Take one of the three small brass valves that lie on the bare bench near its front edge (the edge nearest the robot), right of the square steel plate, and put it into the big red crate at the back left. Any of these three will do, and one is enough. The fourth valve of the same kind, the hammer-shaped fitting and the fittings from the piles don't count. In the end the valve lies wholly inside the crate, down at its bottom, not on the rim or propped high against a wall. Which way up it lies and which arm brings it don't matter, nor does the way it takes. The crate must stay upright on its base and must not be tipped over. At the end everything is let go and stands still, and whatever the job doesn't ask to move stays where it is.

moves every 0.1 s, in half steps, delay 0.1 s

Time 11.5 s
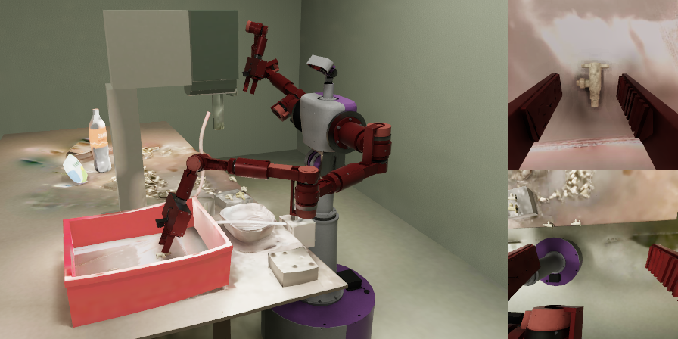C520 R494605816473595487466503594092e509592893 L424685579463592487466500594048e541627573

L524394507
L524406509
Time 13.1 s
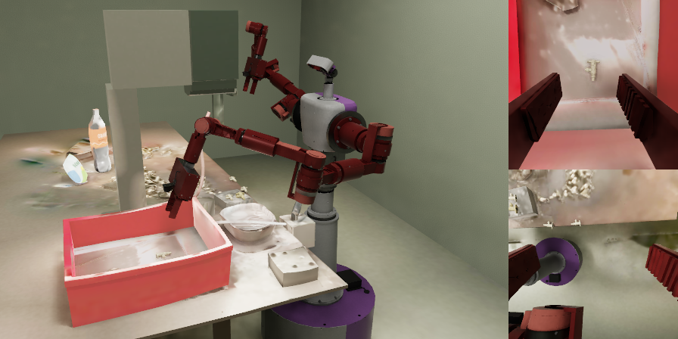C520 R494605816473595487466503594092e509592893 L431660582463592487466500594048e543616570

hold
hold
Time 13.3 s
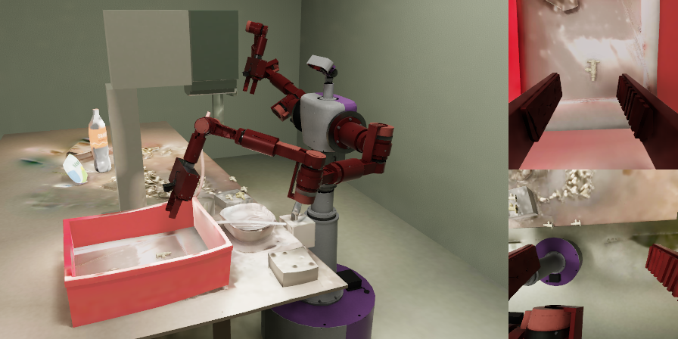C520 R494605816473595487466503594092e509592893 L431660582463592487466500594048e543616570

hold
hold
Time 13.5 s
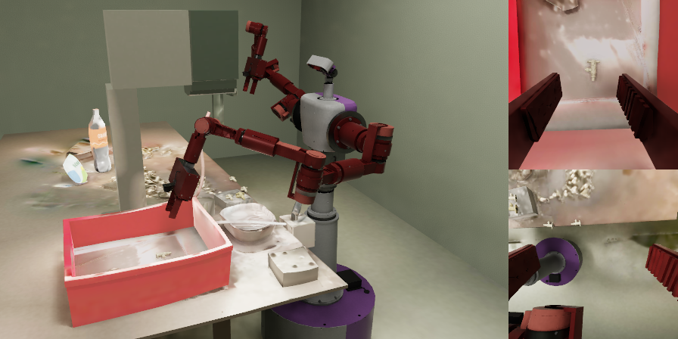C520 R494605816473595487466503594092e509592893 L431660582463592487466500594048e543616570

done
